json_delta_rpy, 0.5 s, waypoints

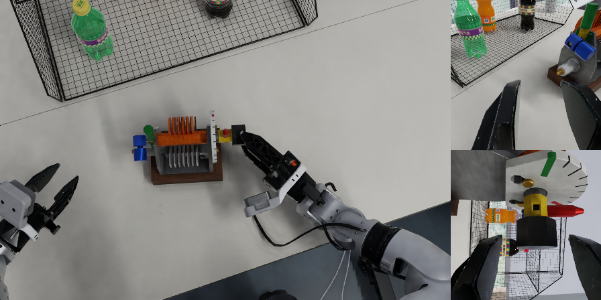R 362 -59 108, 77 63 12, -17 1 99, 55. L 347 231 125, 72 -66 -20, -68 -74 0, 33. Camera 87 22 917, 31 -5 -95, -17 -99 0

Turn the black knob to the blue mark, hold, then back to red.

{"right": {"position": {"x": 11.6, "y": 6.8, "z": 1.4}, "rotation": {"roll": -0.3, "pitch": 0.0, "yaw": -0.5}, "grip": 0.19}, "left": {"position": {"x": 0.1, "y": -0.2, "z": -0.2}}}
